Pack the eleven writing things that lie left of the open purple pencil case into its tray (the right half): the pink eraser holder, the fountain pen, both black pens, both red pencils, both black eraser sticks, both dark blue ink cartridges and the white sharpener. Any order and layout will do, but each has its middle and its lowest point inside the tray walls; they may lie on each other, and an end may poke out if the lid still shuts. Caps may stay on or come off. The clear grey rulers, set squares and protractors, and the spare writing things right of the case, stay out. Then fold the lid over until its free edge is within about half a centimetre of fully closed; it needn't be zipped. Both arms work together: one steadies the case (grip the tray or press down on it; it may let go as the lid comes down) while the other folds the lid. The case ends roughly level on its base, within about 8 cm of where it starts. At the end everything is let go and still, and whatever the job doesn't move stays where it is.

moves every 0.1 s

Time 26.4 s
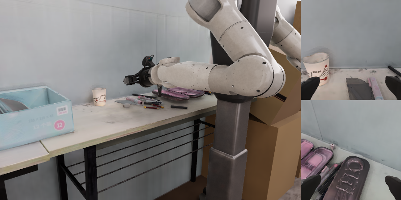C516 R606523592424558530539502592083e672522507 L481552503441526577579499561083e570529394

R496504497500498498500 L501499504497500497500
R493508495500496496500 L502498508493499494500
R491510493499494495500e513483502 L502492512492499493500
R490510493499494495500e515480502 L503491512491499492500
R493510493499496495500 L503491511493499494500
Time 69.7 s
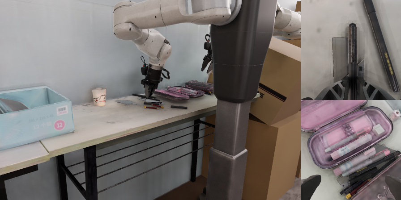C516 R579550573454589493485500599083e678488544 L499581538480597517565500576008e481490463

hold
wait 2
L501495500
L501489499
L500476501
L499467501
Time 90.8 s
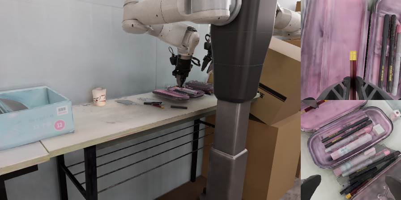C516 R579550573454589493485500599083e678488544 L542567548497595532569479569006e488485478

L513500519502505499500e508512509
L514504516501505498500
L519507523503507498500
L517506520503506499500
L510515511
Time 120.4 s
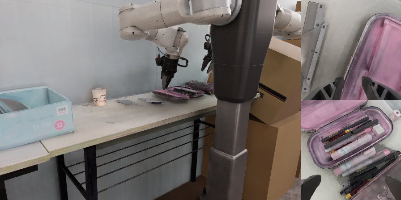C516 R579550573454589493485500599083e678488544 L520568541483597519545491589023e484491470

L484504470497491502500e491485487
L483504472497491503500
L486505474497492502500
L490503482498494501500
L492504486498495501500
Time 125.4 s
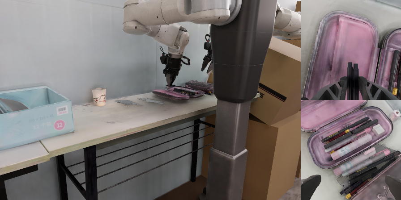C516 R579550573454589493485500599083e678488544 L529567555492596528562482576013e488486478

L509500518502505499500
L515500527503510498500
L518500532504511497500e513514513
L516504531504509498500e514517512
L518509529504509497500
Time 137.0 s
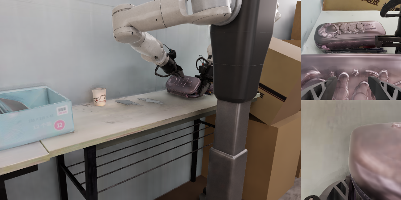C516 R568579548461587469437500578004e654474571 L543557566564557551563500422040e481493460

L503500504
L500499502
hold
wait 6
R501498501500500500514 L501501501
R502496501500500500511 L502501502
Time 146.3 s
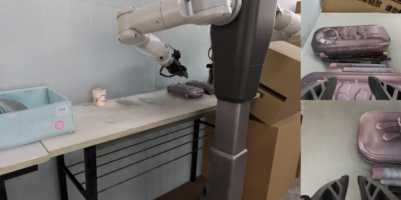C516 R586565558461587468437500577014e678491543 L549557571563557552563500422040e484495466

hold
hold
hold
hold
hold
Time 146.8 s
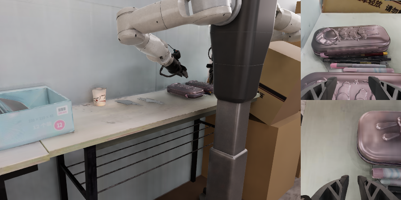C516 R586565558461587468437500577014e678491543 L549557571563557552563500422040e484495466

hold
hold
hold
hold
hold
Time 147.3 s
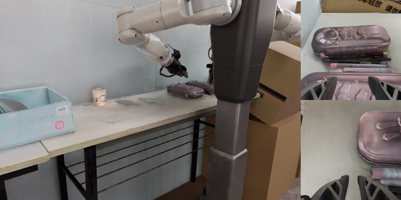C516 R586565558461587468437500577014e678491543 L549557571563557552563500422040e484495466

done
